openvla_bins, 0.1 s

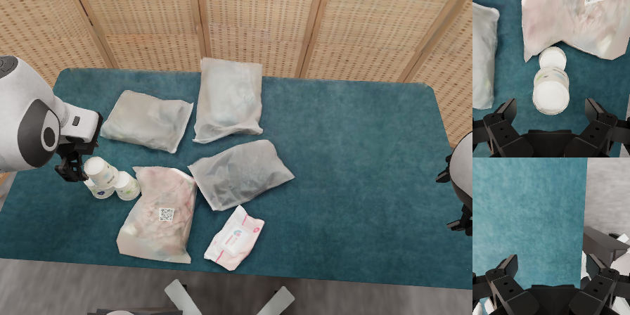R 405 85 568, 0 45 89, -7 89 -45, 85. L -369 8 744, 0 44 90, -6 89 -44, 85. Camera 859, 0 -45 -89

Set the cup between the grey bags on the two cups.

128 128 128 128 128 128 255 124 133 115 128 128 128 255
